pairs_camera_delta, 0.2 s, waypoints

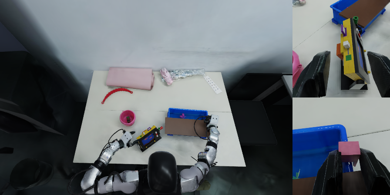R 458 151 1099, 15 -50 86, 98 16 -8, 24. L -64 241 938, 74 -26 62, 58 72 -39, 50. Camera 1146, -1 -47 -88

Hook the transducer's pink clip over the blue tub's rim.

R: position x=-1 y=+1 z=+1 rotation rx=-0.2 ry=+0.0 rz=-0.3 grip=-24 | L: position x=+0 y=+0 z=+0 rotation rx=-0.1 ry=+0.0 rz=+0.0 grip=+1
